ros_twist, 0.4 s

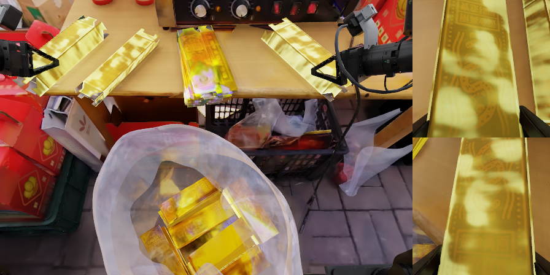R 438 -281 54, 49 59 -64, 56 -77 -28, 60. L 473 362 54, 57 -52 -64, -46 -84 29, 58. Camera 38 6 450, 49 -2 -87, -3 -100 1

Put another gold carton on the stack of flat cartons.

right_twist: {linear: {x: -0.002, y: 0.001, z: 0.001}, angular: {x: -0.01, y: 0.01, z: 0.02}}
right_gripper: {position: 0.058}
left_twist: {linear: {x: -0.001, y: -0.005, z: 0.001}, angular: {x: 0.01, y: 0.01, z: -0.02}}
left_gripper: {position: 0.056}
